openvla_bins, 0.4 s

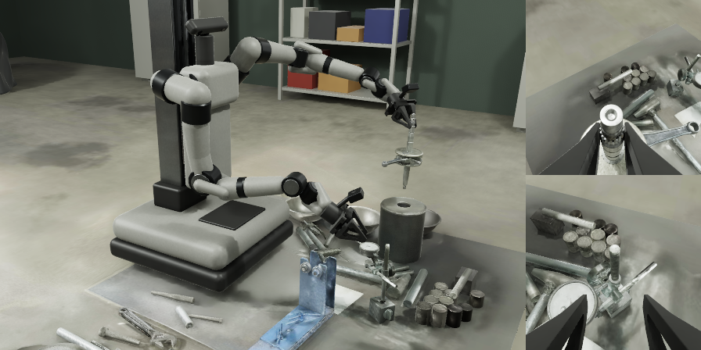R 288 173 1502, 82 58 2, -23 34 -91, 44. L 511 -172 1788, 31 78 -55, -93 12 -36, 19. Base. Camera 947, 0 -94 -34

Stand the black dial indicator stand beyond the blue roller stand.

132 123 125 127 128 126 126 129 119 121 124 131 125 0 128 128 128
